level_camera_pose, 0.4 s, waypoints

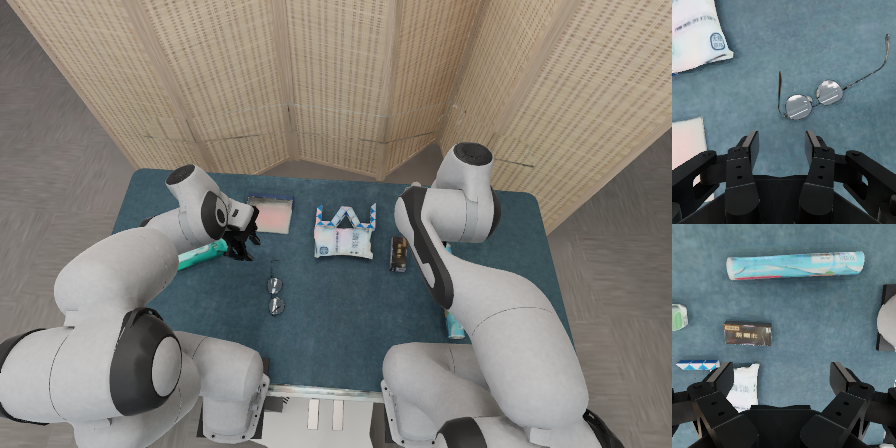R 248 851 411, -1 100 -4, -5 -4 -100, 85. L -225 968 431, 30 95 -11, -28 -3 -96, 43. Camera 1147, 1 88 47, 100 -1 0
R562713353499600496495496400085 L444742358530595489472497404043

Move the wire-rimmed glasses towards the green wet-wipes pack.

L454765356539590481464496407043
